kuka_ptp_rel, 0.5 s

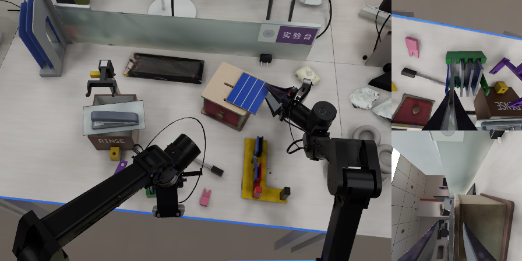R joints -5 130 68 63 -49 91, 550 -219 113, 72 70 -1, -2 1 -100, 40. L joints -44 100 82 -62 -10 132, 277 73 112, 22 0 -97, -5 100 -1, 6. Camera 1 0 953, 44 0 -90, -1 -100 -1

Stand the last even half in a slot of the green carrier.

R: GRIP(40.3)
L: PTP_REL {A1 0.00, A2 0.24, A3 -2.14, A4 2.35, A5 0.00, A6 0.00}
L: GRIP(0.0)
